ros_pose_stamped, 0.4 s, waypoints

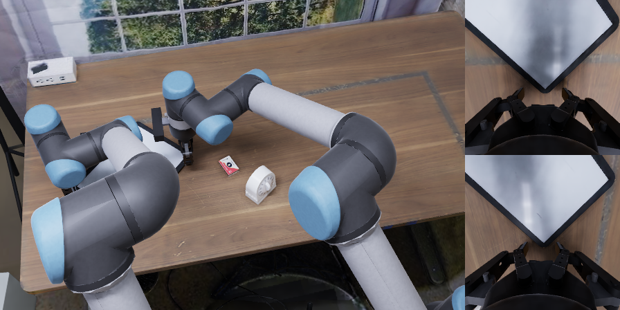R 611 261 35, -1 0 -100, 100 -5 -1, 61. L 582 575 30, 0 0 -100, -100 5 0, 85. Camera -165 293 1238, 52 -11 -85, -20 -98 0
right_pose: {position: {x: 0.6107, y: 0.2612, z: 0.0351}, orientation: {x: -0.723, y: -0.691, z: 0.002, w: 0.005}}
right_gripper: {position: 0.0612}
left_pose: {position: {x: 0.5816, y: 0.5753, z: 0.0296}, orientation: {x: 0.690, y: -0.723, z: -0.001, w: 0.000}}
left_gripper: {position: 0.0848}

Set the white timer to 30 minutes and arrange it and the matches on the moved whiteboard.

right_pose: {position: {x: 0.5643, y: 0.1399, z: 0.1409}, orientation: {x: -0.774, y: -0.617, z: -0.131, w: 0.045}}
right_gripper: {position: 0.0613}
left_pose: {position: {x: 0.5481, y: 0.4310, z: 0.0980}, orientation: {x: 0.585, y: -0.811, z: -0.002, w: 0.000}}
left_gripper: {position: 0.0847}
